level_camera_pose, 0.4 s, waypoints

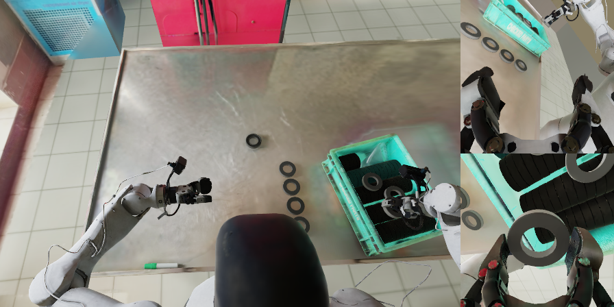R 553 895 271, -10 96 26, 97 15 -18, 76. L -73 860 315, 99 1 10, 8 -70 -71, 93. Camera 1096, -1 88 47, 100 1 0
R638724318490596526597515482076 L482715329599501510508430429093

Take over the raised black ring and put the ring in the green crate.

R650734315503595530599501485060 L478715328599500511508429430094
